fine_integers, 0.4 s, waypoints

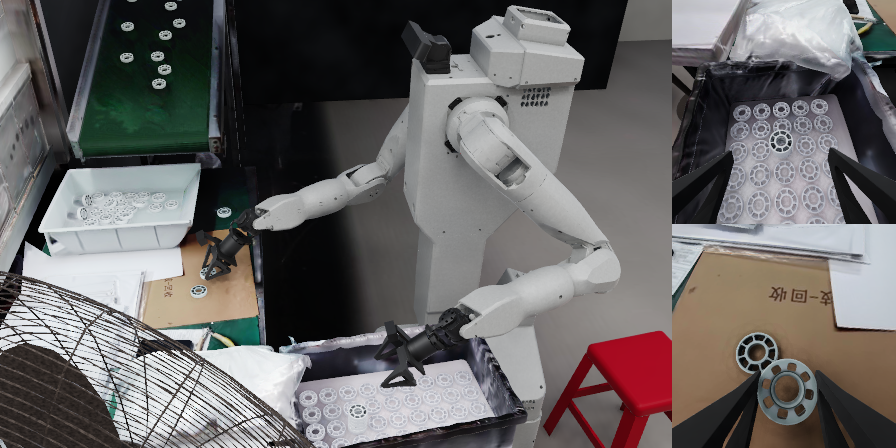R 741 17 50, 69 14 -71, 20 -98 0, 46. L 286 509 110, 80 2 -60, 2 -100 0, 85. Camera 492 1589 1279, -7 -82 -56, -100 9 0
74076,1680,4963,-28250,-2818,-11552,4642,28645,50898,10972,-28046,-277,-13928,8507

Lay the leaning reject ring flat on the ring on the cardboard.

74201,1815,5267,-28181,-2681,-11695,3570,28646,50908,10968,-27993,-326,-13970,8578
